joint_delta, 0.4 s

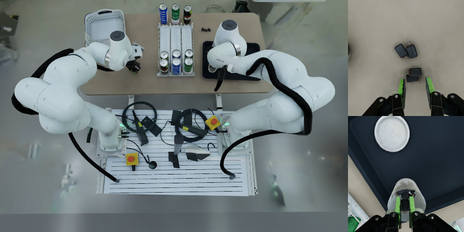R joints 22 -21 1 -151 0 130 53, 361 -250 72, 0 0 -100, -47 -88 0, 14. L joints -24 -20 0 -158 -1 138 10, 346 263 24, 0 0 -100, -55 -83 0, 40. Camera -242 6 1151, 24 0 -97, -1 -100 0

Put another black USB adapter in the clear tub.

R499494501505501488499515 L498513503494496521504460
